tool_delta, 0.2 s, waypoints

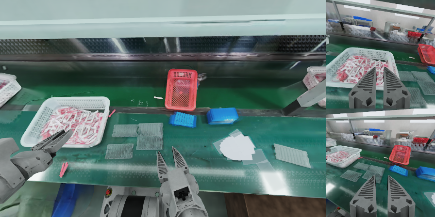R -6 487 109, -24 55 80, 95 -3 30, 44. L -404 465 185, 6 55 83, 99 -12 1, 27. Camera 611, -4 85 53, 100 4 0

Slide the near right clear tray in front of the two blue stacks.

R506486532502500499501 L512499533502495505499
